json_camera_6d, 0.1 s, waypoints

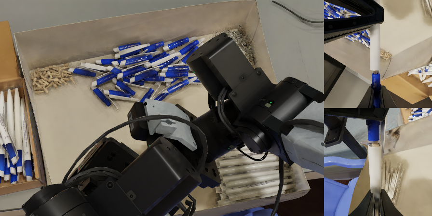R -21 88 722, -78 50 39, -19 -77 61, 8. L -73 65 665, -11 -29 95, -64 75 15, 9. Camera 856, 0 -29 -96
{"right": {"position": [-0.021, 0.088, 0.722], "rotation": [-0.601, -0.396, -0.695, -0.191, -0.773, 0.605], "gripper": 0.008}, "left": {"position": [-0.073, 0.065, 0.665], "rotation": [0.759, 0.592, 0.269, -0.641, 0.752, 0.152], "gripper": 0.009}}

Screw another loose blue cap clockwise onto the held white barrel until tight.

{"right": {"position": [-0.021, 0.089, 0.718], "rotation": [-0.598, -0.391, -0.699, -0.195, -0.775, 0.601], "gripper": 0.000}, "left": {"position": [-0.069, 0.068, 0.669], "rotation": [0.760, 0.600, 0.252, -0.643, 0.752, 0.149], "gripper": 0.000}}
